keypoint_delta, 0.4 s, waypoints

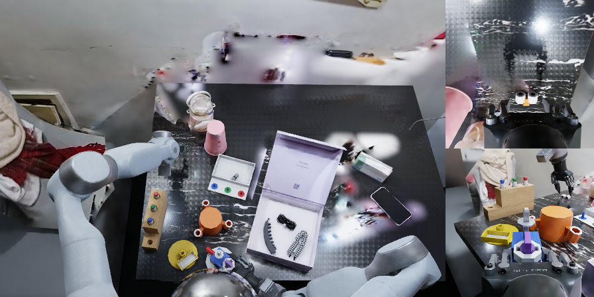R 9 1305 308, -70 39 59, 64 0 76, 48. L -174 1315 734, 1 87 49, -100 0 2, 60. Camera 1344, 1 87 49, 100 -1 0

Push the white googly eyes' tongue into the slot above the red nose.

R500500500528500533472500467 L501514510495500500504500500
